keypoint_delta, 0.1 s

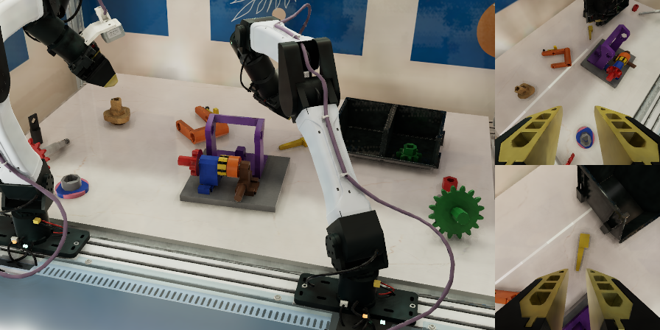R 86 661 1313, 41 85 32, 59 2 -81, 22. L -281 526 1206, 60 74 30, 44 0 -90, 40. Camera 756, 0 52 85, 100 0 0

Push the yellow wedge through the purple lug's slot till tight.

R516538514512502485503500489 L500500500498500504502500496
